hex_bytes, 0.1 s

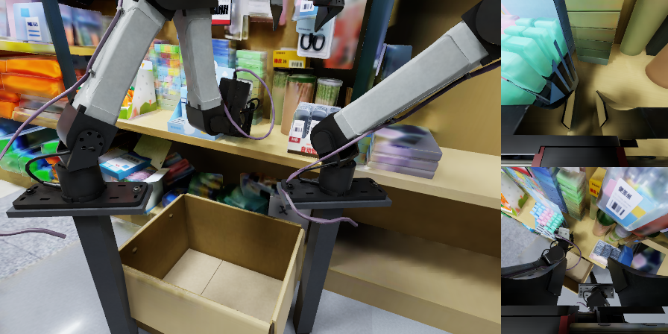R 95 -24 623, -11 55 83, 99 -1 14, 87. L -33 264 777, 6 19 98, 99 11 -9, 44. Camera 285, 2 46 89, 100 -5 0

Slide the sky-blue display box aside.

8008008008008008000007F978482D8008008007C5
